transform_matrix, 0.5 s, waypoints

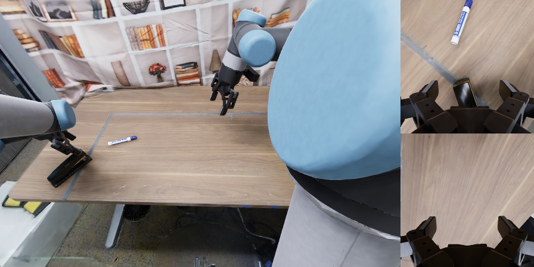R 578 -30 201, -10 29 -95, -94 -34 0, 85. L 468 493 104, 22 -30 -93, -78 -63 1, 85. Camera 28 17 633, 69 2 -73, 2 -100 -1
right matrix: 0.325 -0.940 -0.104 0.578 -0.895 -0.341 0.286 -0.030 -0.304 0.000 -0.953 0.201; gripper: 0.085
left matrix: 0.586 -0.780 0.222 0.468 -0.721 -0.626 -0.297 0.493 0.371 0.014 -0.929 0.104; gripper: 0.085

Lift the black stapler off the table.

left matrix: 0.812 -0.519 0.266 0.372 -0.493 -0.855 -0.163 0.563 0.312 0.001 -0.950 0.100; gripper: 0.084
